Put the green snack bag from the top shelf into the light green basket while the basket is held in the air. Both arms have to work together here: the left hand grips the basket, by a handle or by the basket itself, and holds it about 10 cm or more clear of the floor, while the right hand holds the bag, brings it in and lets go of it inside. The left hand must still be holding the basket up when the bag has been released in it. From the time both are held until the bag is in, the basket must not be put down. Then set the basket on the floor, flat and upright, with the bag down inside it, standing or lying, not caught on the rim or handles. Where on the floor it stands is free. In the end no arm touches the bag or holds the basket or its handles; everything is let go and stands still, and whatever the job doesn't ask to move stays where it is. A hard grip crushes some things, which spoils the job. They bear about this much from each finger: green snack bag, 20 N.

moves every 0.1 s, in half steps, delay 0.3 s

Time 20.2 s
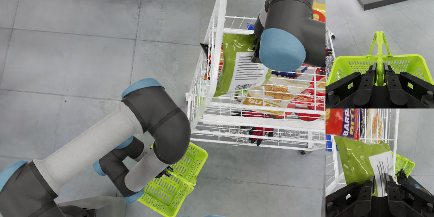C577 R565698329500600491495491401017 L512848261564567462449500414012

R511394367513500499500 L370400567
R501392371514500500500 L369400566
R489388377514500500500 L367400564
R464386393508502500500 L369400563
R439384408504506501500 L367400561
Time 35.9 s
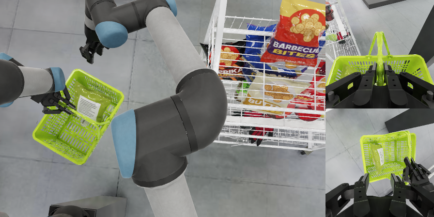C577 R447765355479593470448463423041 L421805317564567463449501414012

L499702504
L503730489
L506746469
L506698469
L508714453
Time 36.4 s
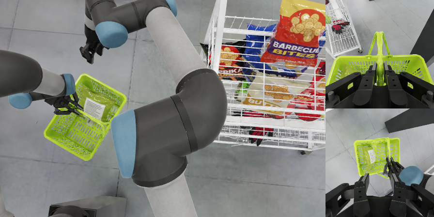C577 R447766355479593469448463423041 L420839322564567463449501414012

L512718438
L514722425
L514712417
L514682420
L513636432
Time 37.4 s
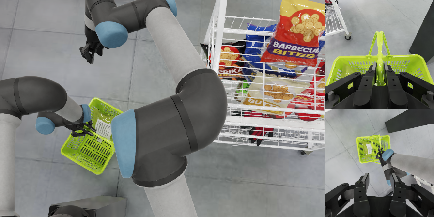C577 R447766355479593469448463423041 L422896308564567463449501414012

L502506493
L502504493
L500502494
hold
hold
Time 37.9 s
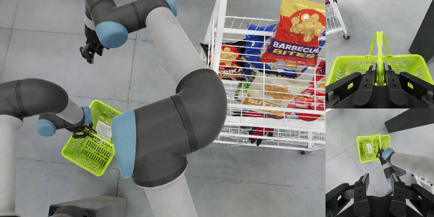C577 R447766355479593469448463423041 L422898307564567463449500414012

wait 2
L500500500
L500502500
L501502501500500500540
L501502501500500500540
L501502501500500500540
L501500501500500500540
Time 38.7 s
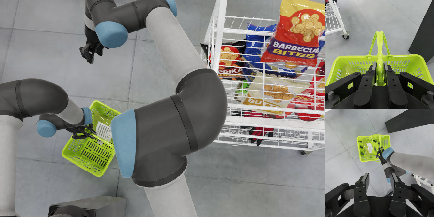C577 R447766355479593469448463423041 L422898306564567463449500414012

L501480501500500500536
L501460501500500500521
L501416501500500500505
L500376503
L500346506
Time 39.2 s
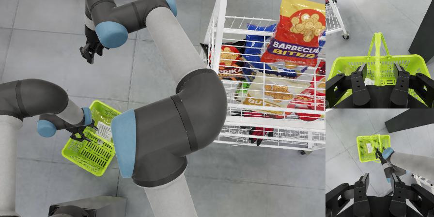C577 R447766355479593469448463423041 L423898306564567462449500414051

L500326506
L500360506
L500402506
L499442504
L499468504
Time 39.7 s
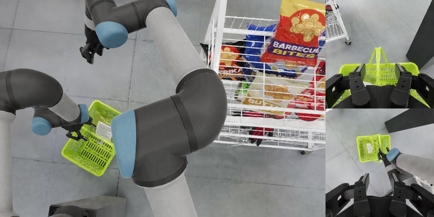C577 R447766355479593469448463423041 L423878306564567462449500414055

L500484506
L500490506
L500494506
L499496504
L500500503
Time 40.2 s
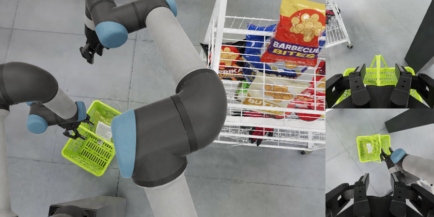C577 R447766355479593469448463423041 L423871306564567462449500414055

hold
hold
hold
hold
hold
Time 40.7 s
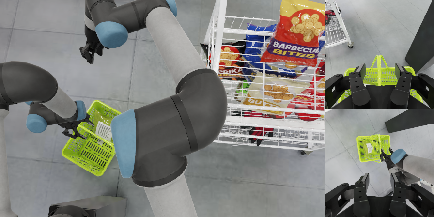C577 R447766355479593469448463423041 L422870306564567463449500414055

hold
L500502497
L501502496
L501502496
hold
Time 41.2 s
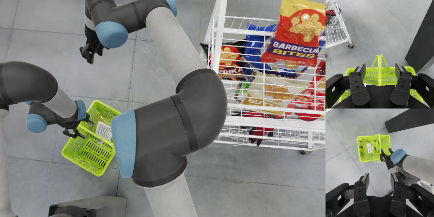C577 R447766355479593469448463423041 L422871307564567463449500414055

hold
hold
hold
hold
hold
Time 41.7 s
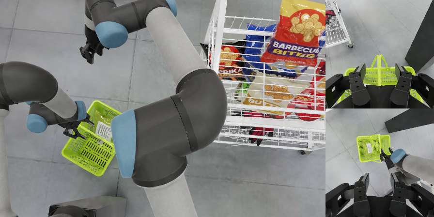C577 R447766355479593469448463423041 L423871306564567463449500414055

done
